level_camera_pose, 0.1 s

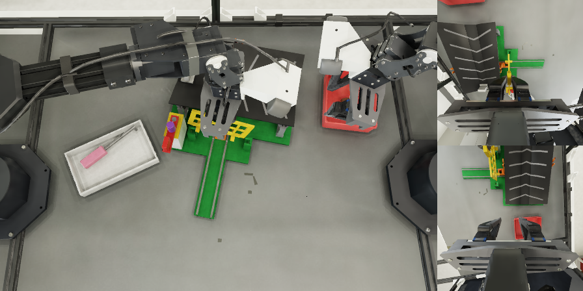R 203 596 274, -33 94 7, 20 0 98, 49. L 11 618 255, 11 99 -4, -20 -1 -98, 9. Camera 780, 0 95 30, 100 0 0
R551649319467594507520500598049 L503654314511599496480499402009

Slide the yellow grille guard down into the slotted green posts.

R551649319467594507520500598050 L503653313512599497480500402000
